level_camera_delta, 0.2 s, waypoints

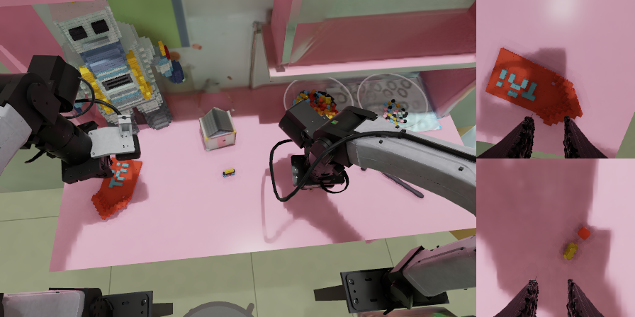R 163 647 248, 3 100 7, 100 -3 3, 23. L -259 545 236, 13 99 3, 28 -1 -96, 24. Camera 704, 0 90 43, 100 0 0

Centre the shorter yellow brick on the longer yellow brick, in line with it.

R511508504506524501501 L500500500500500500501
